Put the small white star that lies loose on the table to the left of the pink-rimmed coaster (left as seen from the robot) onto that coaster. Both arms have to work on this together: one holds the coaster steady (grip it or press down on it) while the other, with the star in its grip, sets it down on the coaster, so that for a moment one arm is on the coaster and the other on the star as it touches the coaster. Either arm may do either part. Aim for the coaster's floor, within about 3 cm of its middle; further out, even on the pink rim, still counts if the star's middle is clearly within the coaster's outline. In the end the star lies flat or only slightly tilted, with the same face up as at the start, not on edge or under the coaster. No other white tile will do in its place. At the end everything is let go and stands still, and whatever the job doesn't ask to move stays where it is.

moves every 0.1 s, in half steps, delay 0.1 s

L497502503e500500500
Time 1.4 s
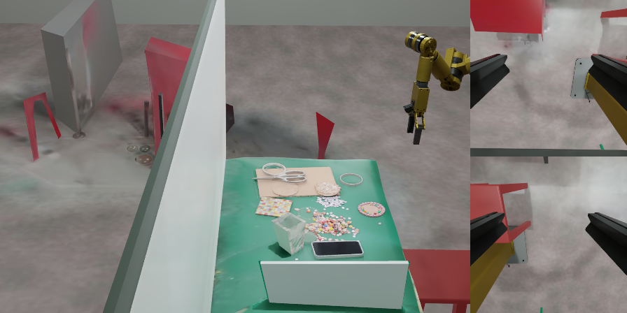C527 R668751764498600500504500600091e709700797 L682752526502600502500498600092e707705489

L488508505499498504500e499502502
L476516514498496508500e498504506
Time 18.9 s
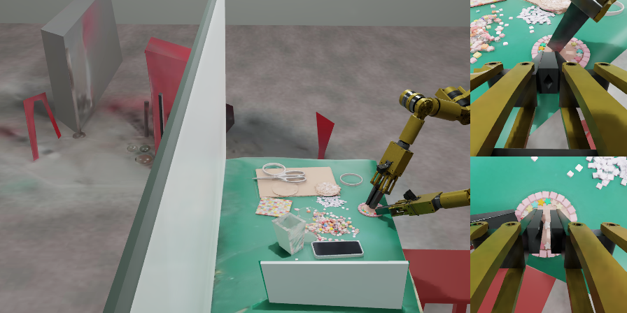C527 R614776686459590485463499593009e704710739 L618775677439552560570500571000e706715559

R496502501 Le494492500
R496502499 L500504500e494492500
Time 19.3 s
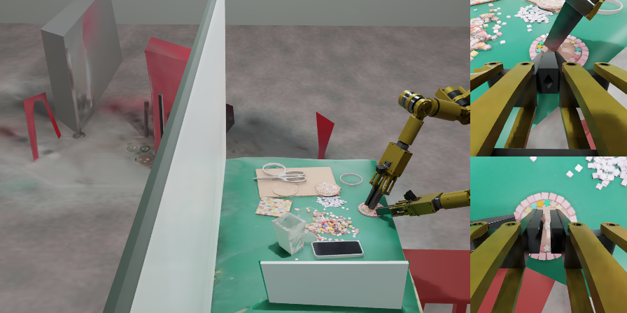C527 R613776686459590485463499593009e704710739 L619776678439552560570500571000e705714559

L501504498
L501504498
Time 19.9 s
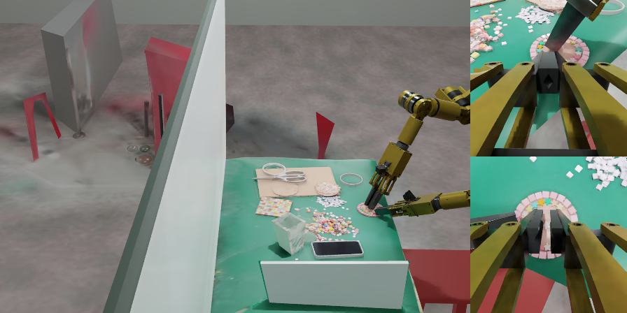C527 R613776686459590485463499593009e704710739 L618776678439552560570500571000e705714560

L500500500
hold
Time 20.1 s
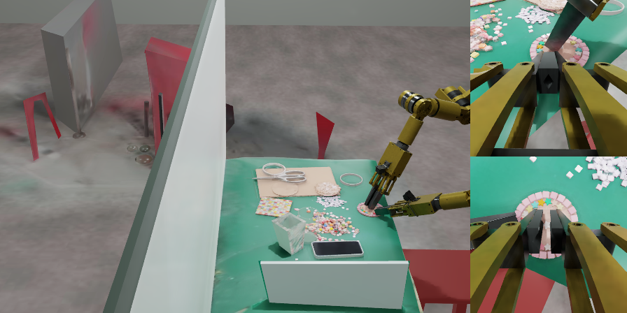C527 R613776686459590485463499593009e704710739 L618776678439552560570500571000e705714560

hold
hold
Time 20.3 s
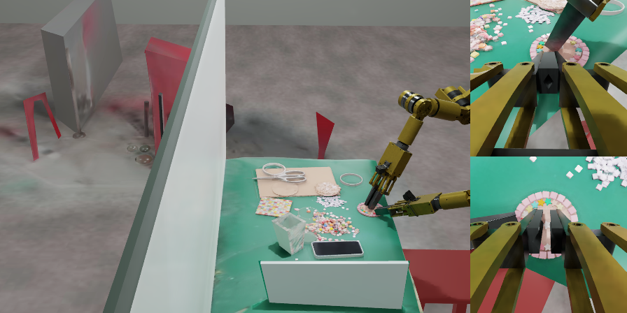C527 R613776686459590485463499593009e704710739 L618776678439552560570499571000e705714560

hold
R500502500
R500504500
R500506500
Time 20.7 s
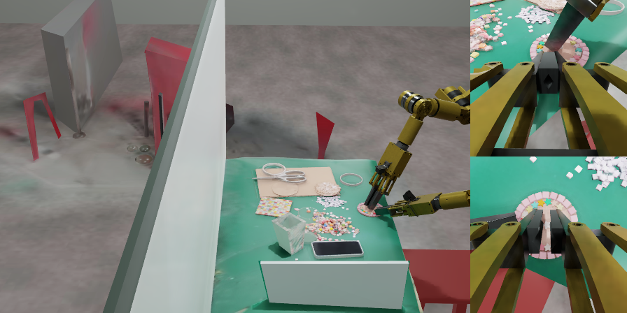C527 R612776686459590485463499593009e704710739 L618776678439552560570500571000e705714560

R500506500
hold
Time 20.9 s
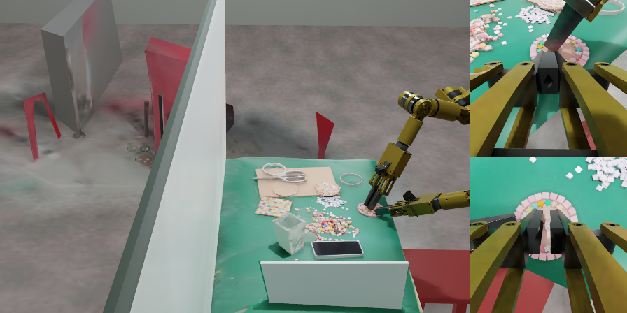C527 R612776686459590485463499593009e704710739 L618776678439552560570500571000e705714560

R500502500
R500504500
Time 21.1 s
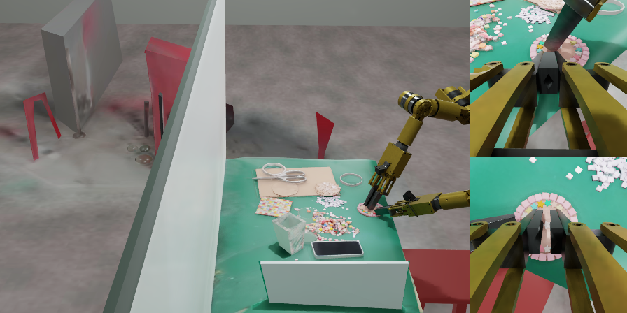C527 R612777686459590485463499593009e704710739 L618776678439552560570500571000e705714560

R500504500
R500504500
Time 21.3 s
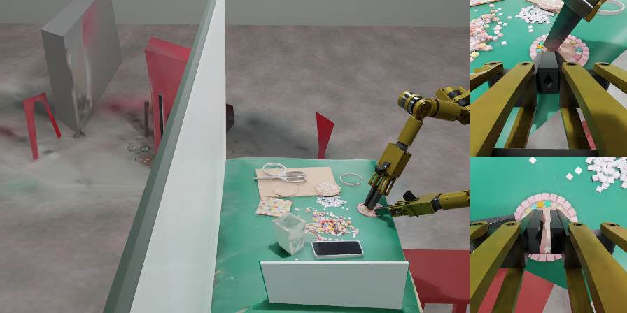C527 R612777686459590485463499593009e704710739 L618776678439552560570500571000e705714560

hold
R500504500
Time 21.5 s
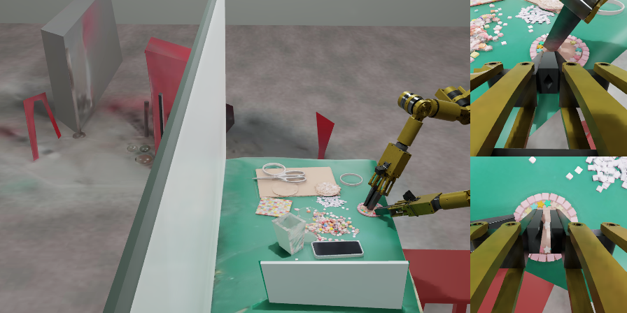C527 R612777686459590485463499593009e704710739 L618776678439552560570500571000e705714560

R500504500
R502504501
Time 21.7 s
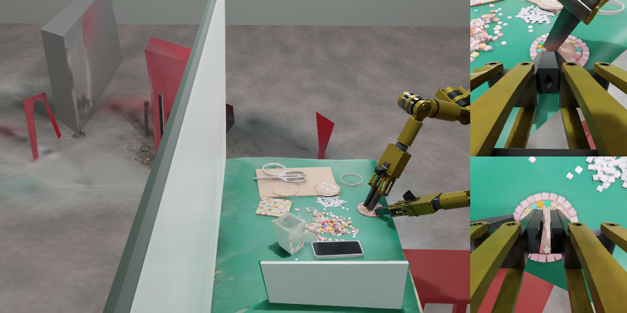C527 R612777686459590485463499593009e704710739 L618776678439552560570500571000e705714560

R502504501
R500500500
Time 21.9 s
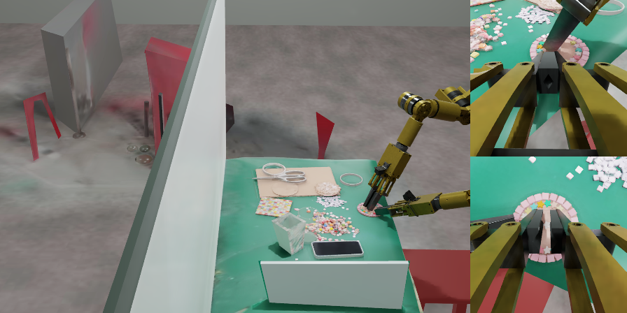C527 R612777686459590485463499593009e704710739 L618776678439552560570500571000e705714560

R500500500
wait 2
R500500500500500500512
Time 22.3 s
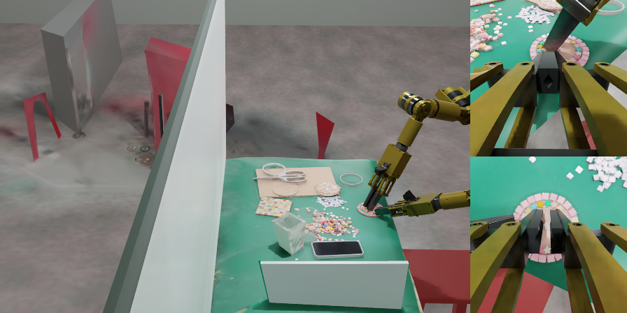C527 R612777686459590485463499593009e704710739 L618776678439552560570500571000e705714560

R500500500500500500512
R500498500500500500510
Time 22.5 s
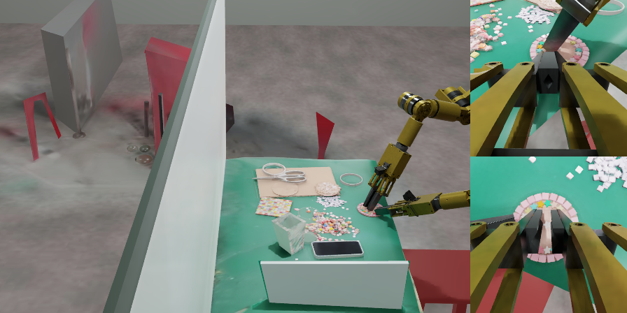C527 R612777686459590485463499593014e704710739 L618776678439552560570500571000e705714560

hold
R500488500 L500496500
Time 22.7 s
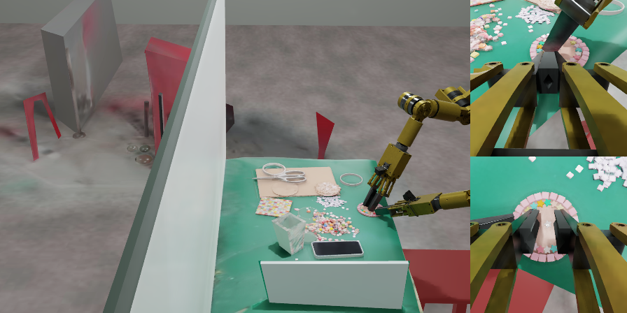C527 R612777686459590485463499593019e704710739 L618776678439552560570500571000e705714560

R500478500 L500490500
R509454505 L514464485
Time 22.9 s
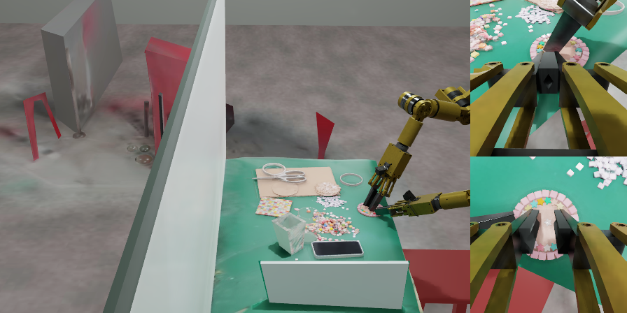C527 R613777686460590485463499593019e704710739 L618776678439552560570499571000e705714559

R521432508 L526440472
R531422515 L534428457
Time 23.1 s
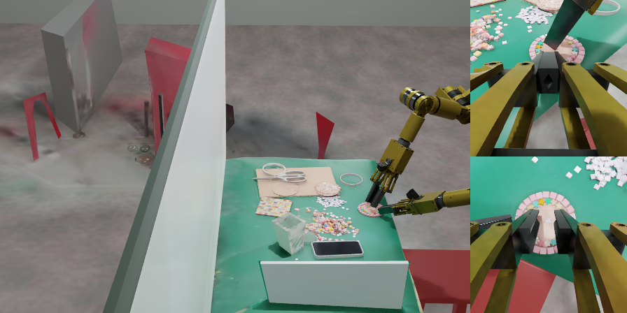C527 R615772687460590485463499593019e703709740 L621773676440553560570500571000e703714556

R540420519 L543426449
R522454512 L525458469
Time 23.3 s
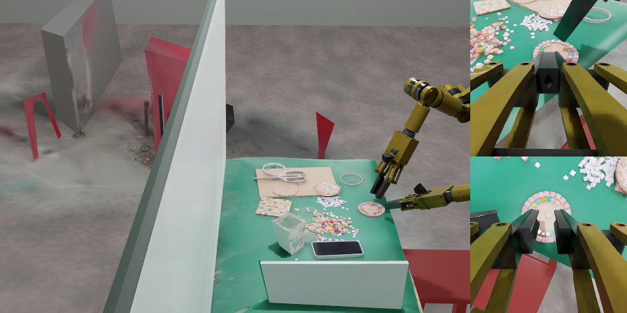C527 R619764688460590485463499593019e703709742 L626765672439553560570500571000e701713549

R503486505 L503486490
hold
